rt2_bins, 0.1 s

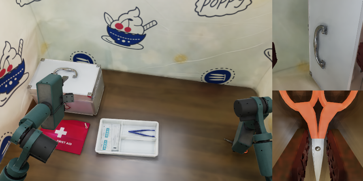R 471 -422 15, 0 -1 -100, -91 42 0, 12. L 551 216 241, 86 -10 -50, -49 5 -87, 60. Camera 63 -44 924, 58 2 -82, 4 -100 0

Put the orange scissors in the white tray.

0 127 129 136 128 128 128 243 128 128 128 128 128 128 78
